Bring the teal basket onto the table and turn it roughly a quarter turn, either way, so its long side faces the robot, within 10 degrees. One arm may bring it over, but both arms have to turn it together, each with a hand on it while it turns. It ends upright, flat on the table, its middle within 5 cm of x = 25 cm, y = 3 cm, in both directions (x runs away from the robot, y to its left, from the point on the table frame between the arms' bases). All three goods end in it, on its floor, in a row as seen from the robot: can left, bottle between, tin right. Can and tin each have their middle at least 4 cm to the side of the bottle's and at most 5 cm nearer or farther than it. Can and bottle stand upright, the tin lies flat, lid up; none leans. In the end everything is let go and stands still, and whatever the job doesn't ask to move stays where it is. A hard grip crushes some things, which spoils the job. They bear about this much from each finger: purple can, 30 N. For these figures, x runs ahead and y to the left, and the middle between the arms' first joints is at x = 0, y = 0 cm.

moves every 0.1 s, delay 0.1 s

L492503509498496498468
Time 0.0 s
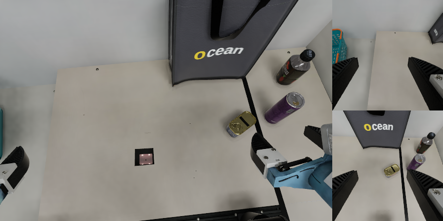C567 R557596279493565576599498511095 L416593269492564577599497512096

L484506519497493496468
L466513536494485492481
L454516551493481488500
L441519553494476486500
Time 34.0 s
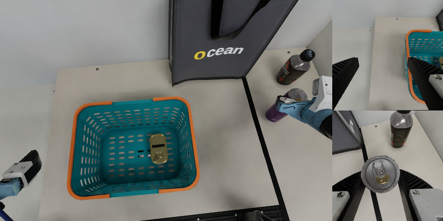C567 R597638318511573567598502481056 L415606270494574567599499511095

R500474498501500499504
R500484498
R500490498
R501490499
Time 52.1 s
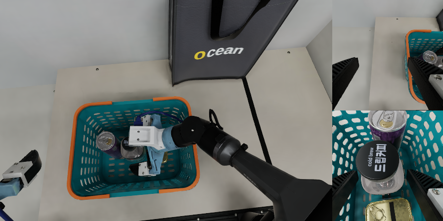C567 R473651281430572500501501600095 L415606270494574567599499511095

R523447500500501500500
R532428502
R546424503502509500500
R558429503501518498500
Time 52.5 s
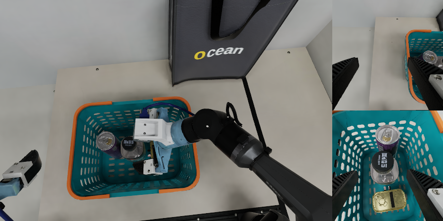C567 R479635281429571500503502600095 L415606270494574567599499511095

R569444504500531497500
R575455506500540497500
R577465507500545497500
R578473507499546496500
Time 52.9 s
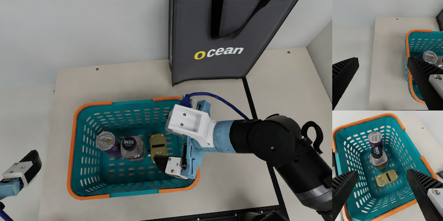C567 R500615282434571524535501594095 L415606270494574567599499511095

R565481506499538496500
R552486505499531497500
R532490504501518498500
R518492504502509499500
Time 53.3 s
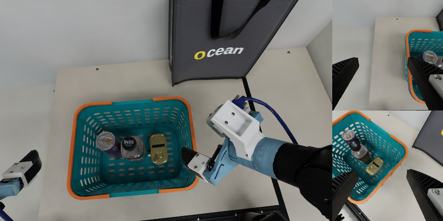C567 R518610282450574545569502572095 L415606270494574567599499511095

R509494503502504499500
R506494503502502499500
R505494503503501499500
R504494502503501499500
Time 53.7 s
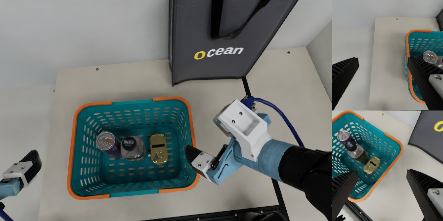C567 R520609283453575547572502569095 L415606270494574567599499511095

R504495502
R503496502
R501498501
hold
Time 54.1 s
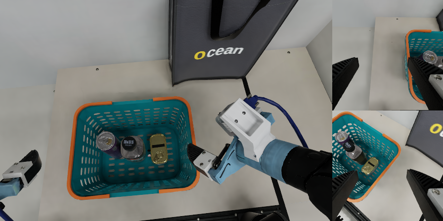C567 R521608283454574549573500569095 L415606270494574567599499511095

hold
hold
hold
hold
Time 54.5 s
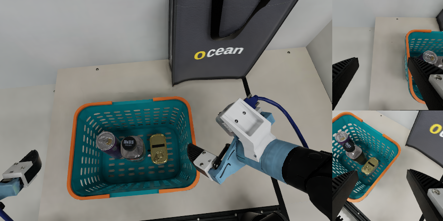C567 R521608283454574549573500569095 L415606270494574567599499511095

hold
hold
hold
hold
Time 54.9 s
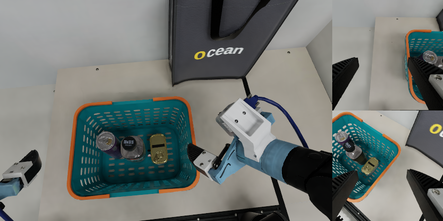C567 R521608283454574549573500569095 L415606270494574567599499511095

hold
hold
hold
hold
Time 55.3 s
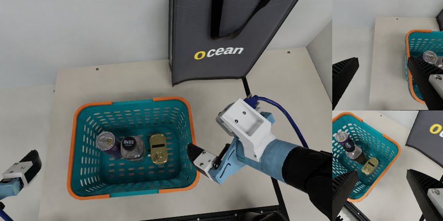C567 R521608283454574549573500569095 L415606270494574567599499511095

done
